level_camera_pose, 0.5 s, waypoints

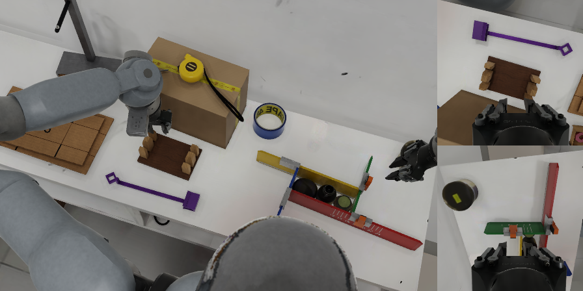R 404 1135 494, -30 94 14, -41 0 -91, 29. L -149 1166 616, 6 99 13, -99 4 9, 32. Camera 1300, 0 90 44, 100 0 0
R601784373470594514459500409029 L463792404506599513401504509032

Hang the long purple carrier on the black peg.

R601784373470594514459500409030 L465802398518597518422503563032
